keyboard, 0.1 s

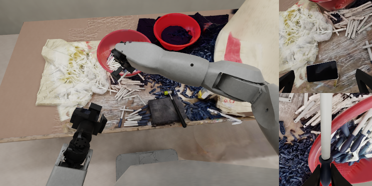R -45 633 439, 12 95 30, -72 -12 68, 16. L -214 603 172, -8 63 77, 88 41 -24, 89. Base. Head -6 66. Camera 841, 0 91 41, 100 0 0

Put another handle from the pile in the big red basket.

R> d2 f2 w12 e2 x7 L> x1
